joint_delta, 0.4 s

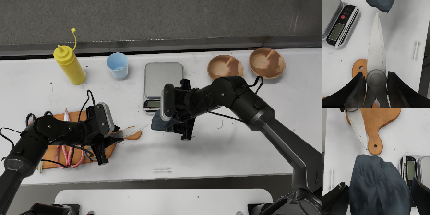R joints 32 88 -71 31 57 -71, 258 -19 188, 6 54 -84, 100 0 8, 74. L joints -8 68 -39 -46 54 88, 214 130 154, 21 -60 -77, -96 -29 -3, 25. Camera -3 -4 863, 39 1 -92, -1 -100 -1

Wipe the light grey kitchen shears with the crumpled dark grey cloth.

R469495504502525473459 L500500500500500500475
